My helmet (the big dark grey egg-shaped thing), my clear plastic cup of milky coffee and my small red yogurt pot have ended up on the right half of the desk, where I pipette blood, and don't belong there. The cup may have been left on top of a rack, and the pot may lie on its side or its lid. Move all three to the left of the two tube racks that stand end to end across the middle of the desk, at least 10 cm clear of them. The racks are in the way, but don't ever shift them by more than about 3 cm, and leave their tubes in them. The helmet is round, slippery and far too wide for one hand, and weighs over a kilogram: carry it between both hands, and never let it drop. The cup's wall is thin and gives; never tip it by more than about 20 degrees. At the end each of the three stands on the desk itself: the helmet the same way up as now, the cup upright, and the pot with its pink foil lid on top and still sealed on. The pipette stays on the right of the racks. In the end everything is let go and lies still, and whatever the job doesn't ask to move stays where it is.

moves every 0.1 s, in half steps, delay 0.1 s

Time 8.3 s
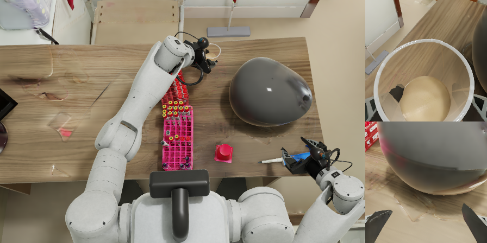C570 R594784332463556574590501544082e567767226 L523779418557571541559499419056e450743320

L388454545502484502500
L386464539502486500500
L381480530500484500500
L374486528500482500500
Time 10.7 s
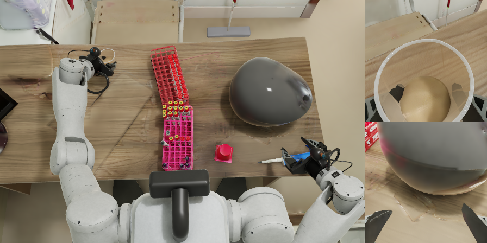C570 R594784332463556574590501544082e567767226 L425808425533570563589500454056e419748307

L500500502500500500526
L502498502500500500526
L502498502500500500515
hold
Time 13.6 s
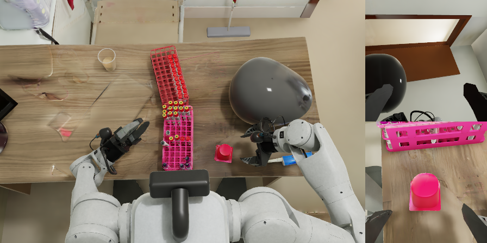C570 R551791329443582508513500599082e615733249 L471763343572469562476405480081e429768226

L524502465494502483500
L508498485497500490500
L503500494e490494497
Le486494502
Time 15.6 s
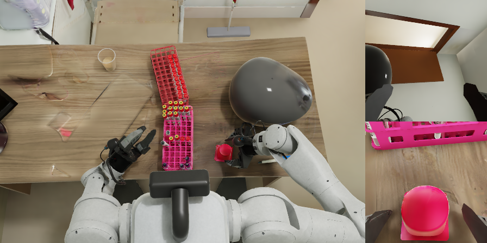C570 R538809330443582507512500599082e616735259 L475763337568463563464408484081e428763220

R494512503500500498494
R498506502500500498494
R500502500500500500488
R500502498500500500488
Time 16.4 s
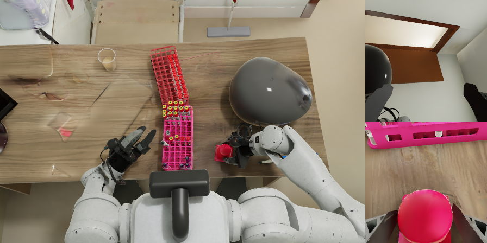C570 R537810331443582507512499599056e615737260 L475763337568463563464408484081e428763220

R500500500500500500488
R500500500500500500488
R500500500500500500488
R500500500500500500494
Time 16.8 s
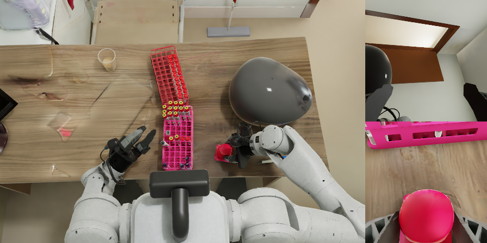C570 R537810331443582507512499599048e615737260 L475763337568463563464408484081e428763220

R500500500500500500494
R500488500500500500494
R500476500500500500504
R496444500500500502500
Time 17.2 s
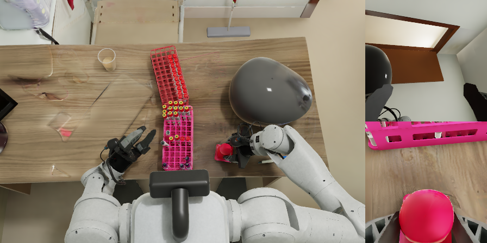C570 R538808331443582507512499599048e615735259 L475763337568463563464408484081e428763220

R494420501502500504500
R479394512514502520500
R464378516522504538500
R454376521528504549500
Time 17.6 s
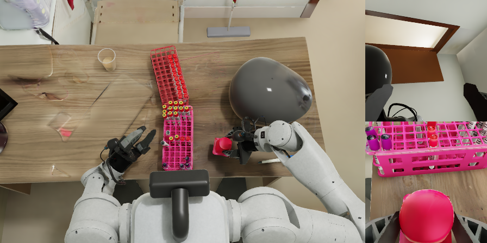C570 R534791332434574513513495599048e616733256 L475763337568463564464408484081e428763220

R447376526532506555500
R443380529533506557500
R441382529533506559500
R431398532533506559500e439580491
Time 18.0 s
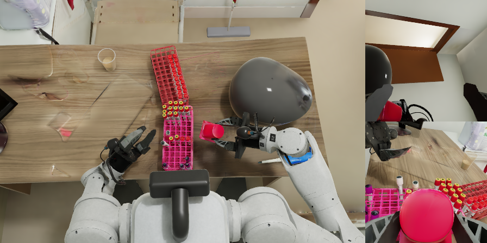C570 R521762338410532530524477594048e606747245 L475763337568463563464408484081e428763220

R421414533531504559500e430588508
R406442541531504557500
R395468546530504555500
R400498540523502546500
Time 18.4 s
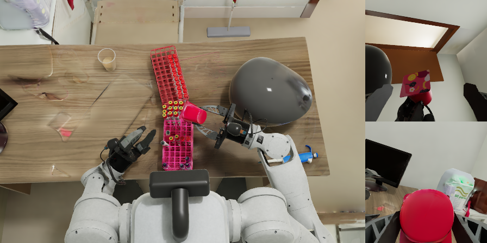C570 R503749347408486536539468586048e591763248 L475763337568463563464408484081e428763220

R414518536516502534500
R443520527508500521500
R464514516506500513500
R485506510503500506500e473512509
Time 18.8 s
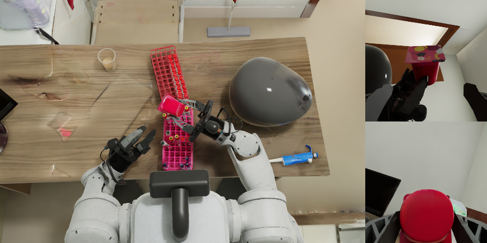C570 R490752352412466534545467583048e576773255 L475763337568463564464408484081e428763220

R494502503
hold
hold
hold
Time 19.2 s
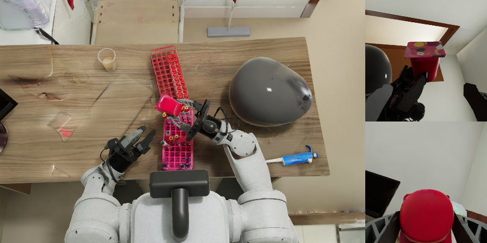C570 R489753352412466534545468583048e574775255 L475763337568463564464408484081e427764220

L507496509
L514492517
L534478534e480512533
L548470549e481518544
L558466548
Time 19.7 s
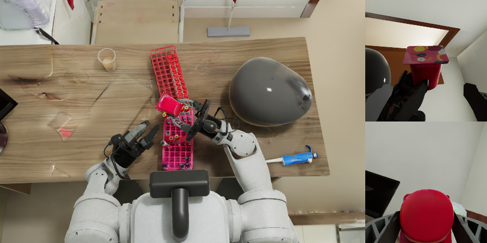C570 R489753353412466534545468583048e574775255 L480760343567463564464408485081e427766224

L554464548
L547466543
L541470538
L529478529
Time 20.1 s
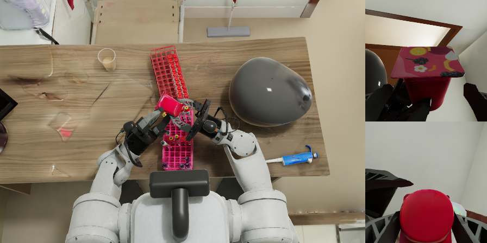C570 R489752353412466534545468583048e574775255 L490755352568463564465408485081e429771232

L521482522
L510492513
L503496506
L500500502500500500494
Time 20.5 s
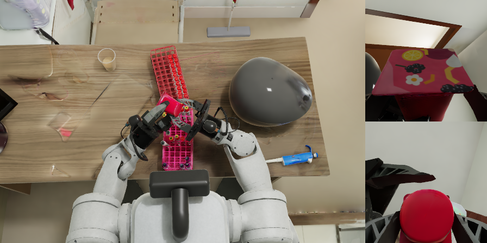C570 R489752353412466534545468583048e574775255 L493752354568463563464408484081e431772235

L500500502500500500494
L500500502500500500488
L500500502500500500488
L500502500500500500488
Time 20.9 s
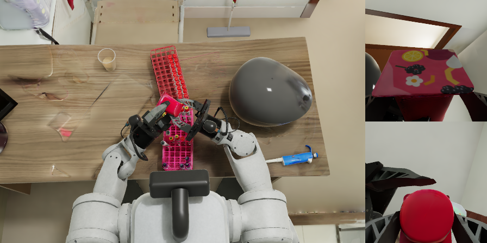C570 R489752353412466534545468583048e574775255 L493752355568463563464408484070e431773235

L500502500500500500488
L502500500500500500488
L502500500500500502488
L500500500500500502488
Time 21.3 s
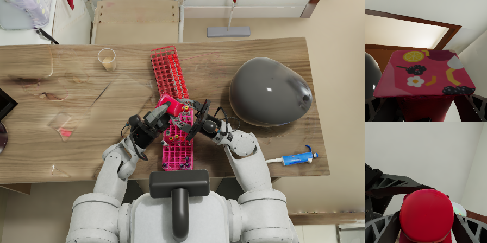C570 R489752353412466534545468583048e574775255 L493752355568463563464408484050e431773235

L500500500500500500488
L500500500500500500488
L500500500500500500494
L500500500500500500494
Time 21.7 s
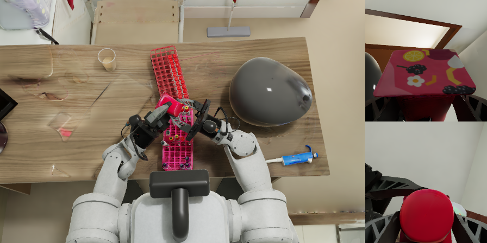C570 R489752353413466534545468583048e574775255 L493752355568463563464408484049e431773235

L500500500500500500494
L500500500500500500504
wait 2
R500500500500500500534
R500500500500500500534
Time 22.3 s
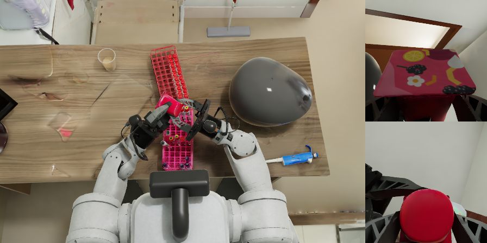C570 R489752353413466534545468583058e574775255 L493752355568463563464408484049e431773235

R500500500500500500523
R500500500500500500506
hold
hold
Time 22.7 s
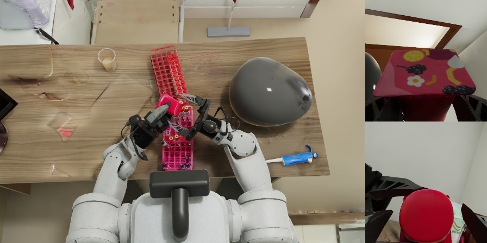C570 R489752353413466534545468583080e574774255 L493752355568463563464408484049e431772236

hold
R510504497 L488496503
R519508492 L477492509
R538520484 L453488509505500507500
R552526478 L435486510510502513500
R545524485 L433500494519500526500
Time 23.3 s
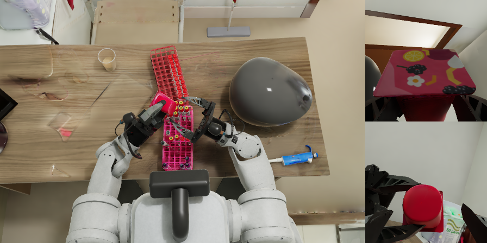C570 R495754350413465534545468583080e576773253 L487751356569464562467407483049e427771236

R531520490 L441514477526500535500
R515510494 L437530461531502545500e416452487
R504508498 L430536454536502552500e408438484
L430546450535502558500
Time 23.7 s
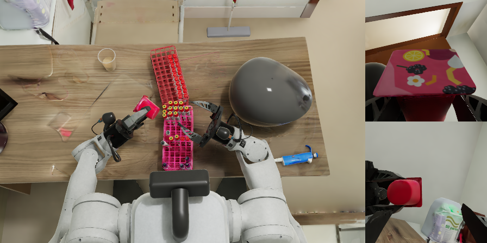C570 R500756349413465534545468583080e580771250 L472754349580473553497409459049e413763235

L428550450535502556500
L428556450534502554500
L428562450534502554500
L428568450534502554500
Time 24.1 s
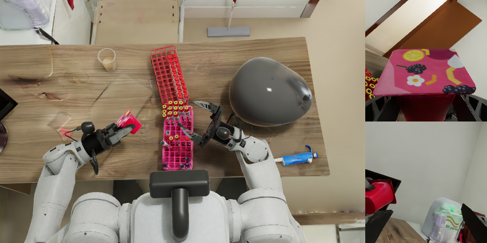C570 R500756348413465534545468583080e580771250 L459763340587491548527427438049e402752231

L428572450534502554500
L428580448534502554500
L426584448534502554500
L428590450534500552500e516492466
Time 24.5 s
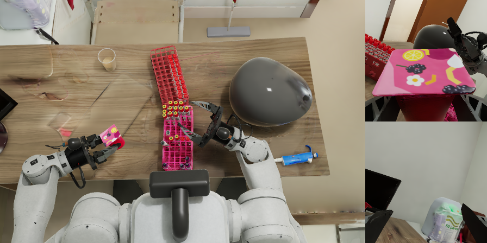C570 R500757348413466534545468583080e580771250 L444778330587514547549464421049e399745226

L428594450534500550500e524500465
L450600464522500536500
L467604478512498521500
L487584493505498507500
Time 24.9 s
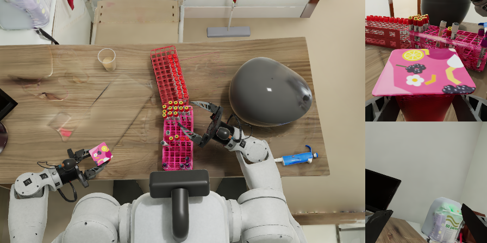C570 R500757348413466534545468583080e580771250 L432799322581530551554498416049e402745221

L496564502
L501536506
L500522504
L500510502
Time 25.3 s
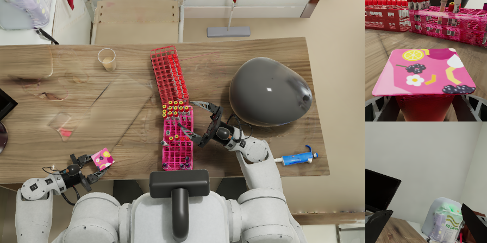C570 R500757348413466534545468583080e580771250 L431810321580531552554500416049e403749224

hold
L502500500500500500534
L502500500500500500534
L502500500500500500522
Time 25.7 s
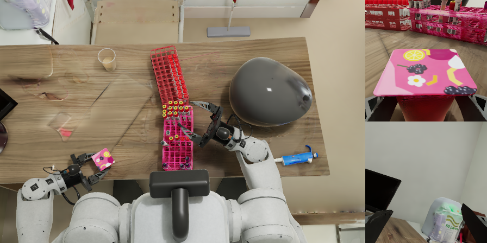C570 R500757348413466534545468583080e580771250 L431811321580531552554500416077e404750225

L500500500500500500505
hold
hold
R511498493500502498500 L491494493
R520496484498502496500 L483488488
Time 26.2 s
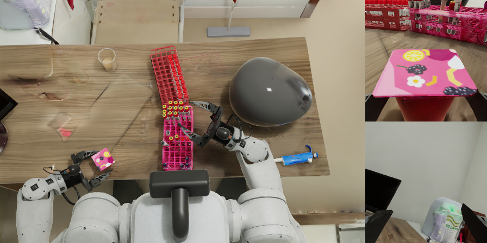C570 R500757348412466534545468583080e581770248 L430811321580531552555500416081e403749224

R547492474495504491500 L459476475
R571488466492506487500 L441466462
R603490470488510479500 L441464462
R626492477485512474500 L450462467500502502500e469446490
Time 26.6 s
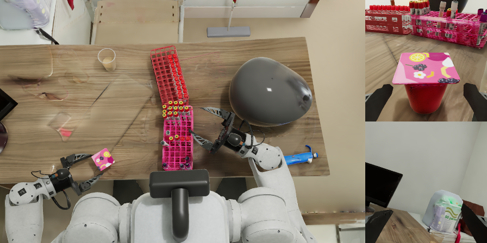C570 R514755342411477540546469584080e590761240 L421804315580531552555500416081e401744222

R636496490484512470500 L487460491500506504500e467446496
R637498500484512470500e534438460 L519464510499508508500
R640500508484512470500e521454473 L558452534503512510500
R643500516485514472500 L578446549503514512500
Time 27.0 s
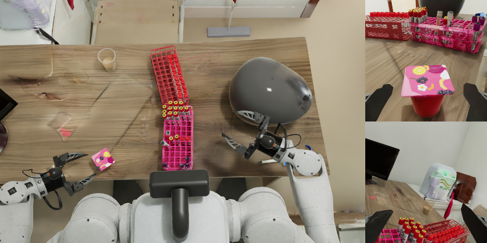C570 R542755341412501548545470584080e600747231 L424796317581534549551503414081e396737222

R643504520485514472500 L593436558506516513500
R641508522485514472500 L600432561508516515500
R640518526485514472500 L602430565508518515500
R636526529485512472500 L604430567508518513500
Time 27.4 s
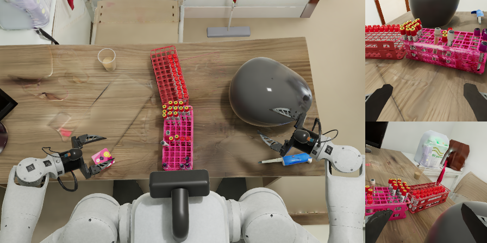C570 R570758344419525553546470584080e606739233 L443783330581541542541510410081e391734229

R633540533485512474500 L606438568508520513500
R631546535487512475500 L609446570508520515500
R623556538487512475500 L602456567508520515500e462468629
R569536524492508487500 L563472543507514511500e486492584
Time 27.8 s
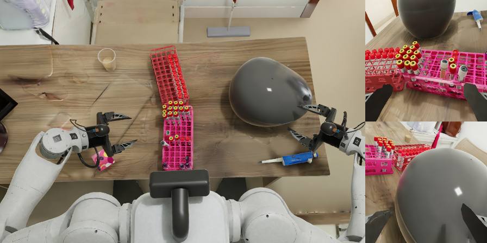C570 R594767350429543555546470583080e612733240 L462775342582546534531515406081e384730245

R567540524492508487500 L560472551509510511500
R548528517495504491500 L551478542507508509500
R561542525493506489500 L577472558509514507500e540584586
R583570537490508483500 L599480575509516511500
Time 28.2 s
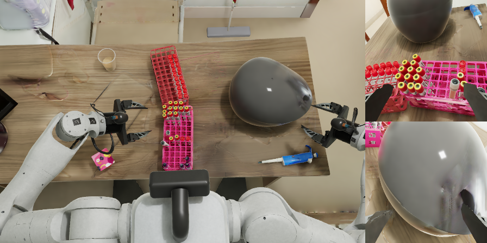C570 R608776355436554555547470583080e617727250 L475774351579554528521520404081e387737265

R587572536490508483500 L625478586513520511500
R572564530490508487500 L624488584512520513500
R550546518493506491500 L622502581509518511500
R533528508495502493500 L620512579507518511500
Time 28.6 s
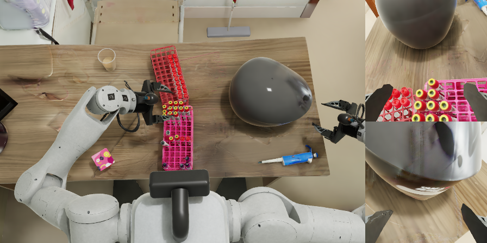C570 R623789362445563555548470583080e620719262 L498774368577560522506527404081e404749289

R515512504e503464530 L615520575506518513500e611504612
R506502503e502476514 L613522576508518513500e618492601
L602518563505516511500
L584516551503512510500
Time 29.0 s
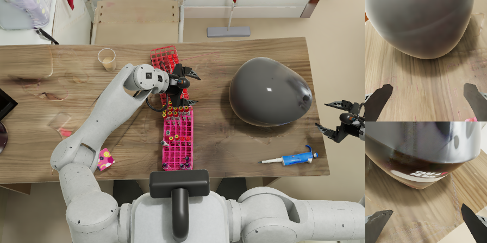C570 R625791362446564554547471583080e621714267 L520781382573567515492530405081e423749309

R498498504 L556508536505508506500
L535504522502506504500
L516502512
L504498504
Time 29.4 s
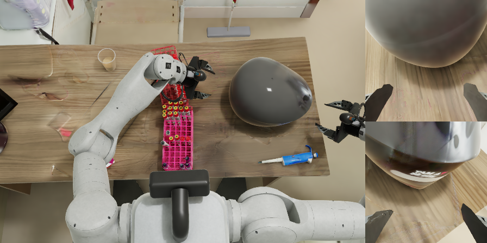C570 R625791362446564554548470583080e620714267 L528782388571569514487532406081e433746316

hold
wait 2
R494506505 L506508503
R489512507 L513516505
R470524520500496500500 L531534507500502500500
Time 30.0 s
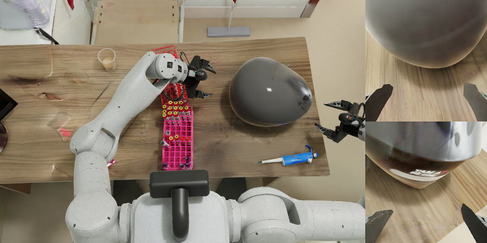C570 R624792363446564554548471583081e620717267 L529783388571569513487532406081e435746317

R459536527500492500500 L544548511500504500500
R450534538502492504500 L551556510498506500500
R454534539504494502500 L554556512500506500500
R463524530502496502500 L547542509
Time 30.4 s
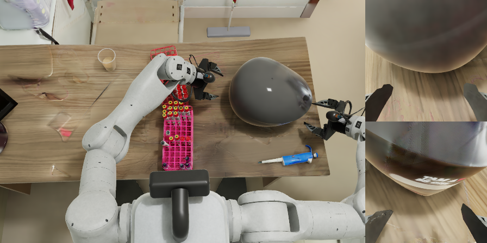C570 R615801368443565551543471586081e617729269 L538794391572569511483532407081e445745318

R472512519502498504500 L538526502498502500500
R479504512 L530510499498504498500
R479504506500498502500 L526504497
R478502504500496504500 L524502495500502496500
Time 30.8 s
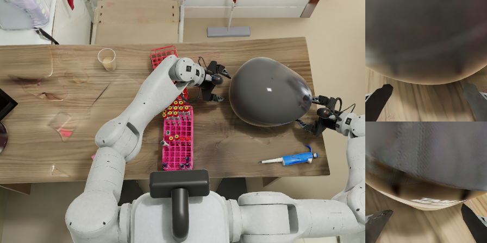C570 R609803371441563551542471586081e616733271 L545798391572569509482531407081e453744319

R479500506 L523500493
R481500506 L521500494500500496500
R476498505500496504500 L523498493
R478498501500494504500 L523496491
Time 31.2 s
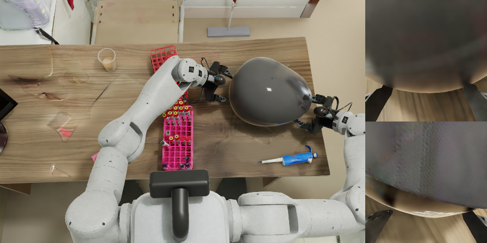C570 R608803372441563551543471586081e615734272 L546799391572568509482532407081e455744319

R480498500502496504500 L521492492
R480498498 L521492490
R480496498502496504500 L521492490
R480496498500494504500 L521492490499502494500
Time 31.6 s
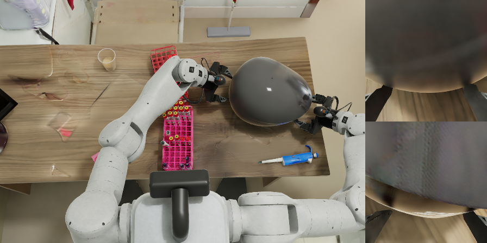C570 R608803373441563551544471585082e615735272 L546799391572568509482531407082e455744319

R480496498500494502500 L521492490499502494500
R480496500502494502500 L521492490
R480496498502494504500 L521492490
R480496498502494504500 L521492490
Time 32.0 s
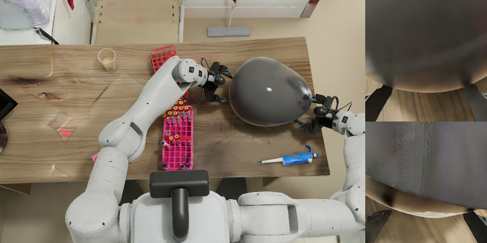C570 R608803373441563551543471586082e615734272 L546799391573568509482531407082e455744319

R480496500502496504500 L521492490
R478496501502496504500 L523492489
R478494501502494504500 L523490489
R478492501500494504500 L523490489
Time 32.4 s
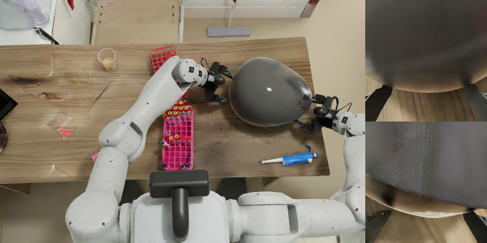C570 R608804373441563551543471585082e615734272 L546799391573568509482531407082e455744319

R476492501500494504500 L525488489
R476490501502496504500 L525486489
R476486501502494504500 L527482489
R474482501502494504500 L527476489
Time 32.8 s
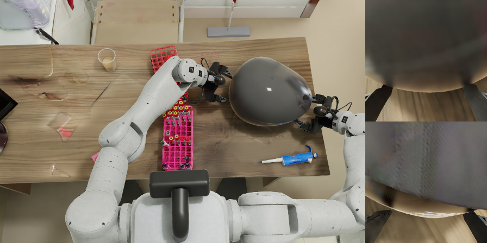C570 R608803372442563551543472585082e615734271 L546799391572568509483531406082e455744319

R474470503502494504500 L527464487500504496500
R474462503504494504500 L529452489501504494500
R476454505504494504500 L532438494503504492500
R474454503503494506500 L532432494503504492500
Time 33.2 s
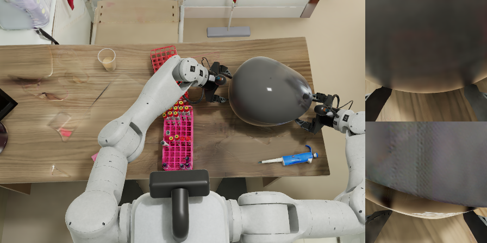C570 R607799372442564550543472586082e617730270 L546797390571570508482529406082e454744320

R474456503505494506500 L532434494503504490500
R474462501504494504500 L534438494503504490500
R474476501502494504500 L533452492501504490500
R474484501502494504500 L533460492503504490500
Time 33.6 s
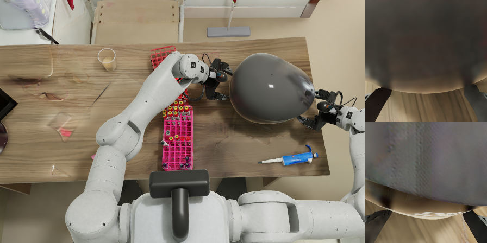C570 R607793373442564551544471585082e618727269 L546792390571570509482530406083e453743320

R472488501503494506500 L533464492503504490500
R472488501503492506500 L533466492501504490500
R472488501503492506500 L533466492501504490500
R474490501504494504500 L535464490503504490500
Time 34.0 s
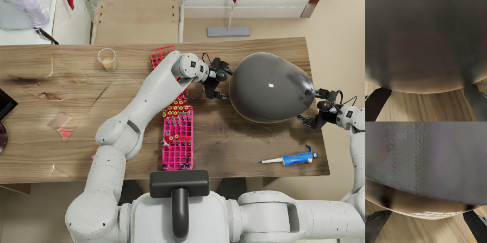C570 R607793373442564551544472585082e618726269 L546792390571570509482529406083e453742320

R476492499502494504500 L537464490503504490500
R474490499502492504500 L535466490503504490500
R472488499505492506500 L533468492501504490500
R472492499503494506500 L533468490501504490500
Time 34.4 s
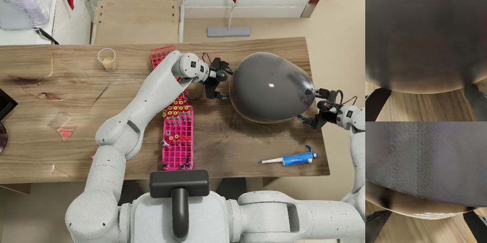C570 R607793373442564551544471585082e618726269 L546791390571570509482530406083e453742320

R474490499503494506500 L535466490503504490500
R474488501505494506500 L535464490503504490500
R474488501505494506500 L535466490503504490500
R472488501504492504500 L535466492501504490500
